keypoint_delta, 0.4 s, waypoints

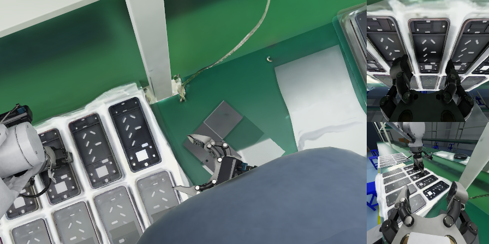R -5 898 88, -96 1 27, 27 0 96, 97. L -292 1026 92, 0 100 0, 92 0 38, 86. Camera 1068, 0 98 18, 100 0 0

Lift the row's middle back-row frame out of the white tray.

R500500500501500504499500496 L500520500505500502497501499
